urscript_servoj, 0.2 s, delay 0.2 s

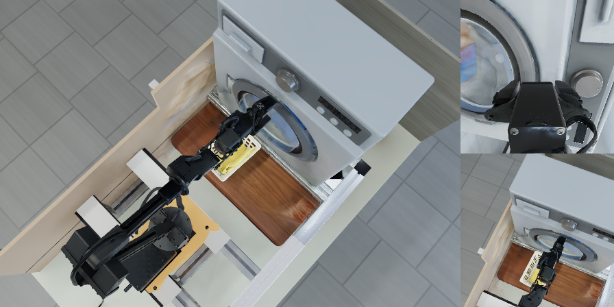R joints -1 -34 49 8 -6 -99, 303 3 350, 98 -2 -20, 20 3 98, 50. Camera 55 -136 1061, 18 17 -97, 69 -72 0
servoj([-0.0230, -0.5860, 0.8589, 0.1394, -0.1101, -1.7217])
rq_move(8)

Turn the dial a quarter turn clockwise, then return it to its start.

servoj([-0.0738, -0.6586, 0.7584, -0.4201, -0.1276, -1.1503])
rq_move(1)
